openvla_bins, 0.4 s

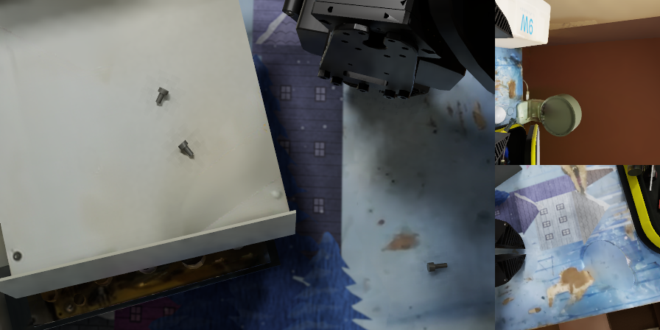R 73 -54 861, 3 17 98, 96 25 -8, 5. L -241 -180 693, 10 -90 44, 100 8 -6, 94. Camera 854, -4 -17 -98

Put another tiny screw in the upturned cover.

128 127 121 128 128 128 0 128 128 128 128 128 128 255
